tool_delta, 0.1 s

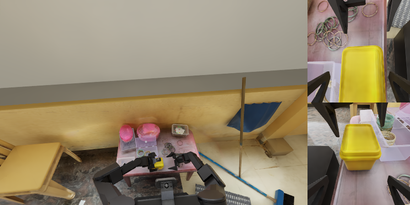R 107 1216 441, -92 39 -7, -8 -1 100, 99. L -2 1180 431, 56 78 27, 14 23 -96, 99. Camera 1280, -2 71 70, 100 2 0

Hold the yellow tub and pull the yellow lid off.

R492505535504499500500 L496508510498500500501
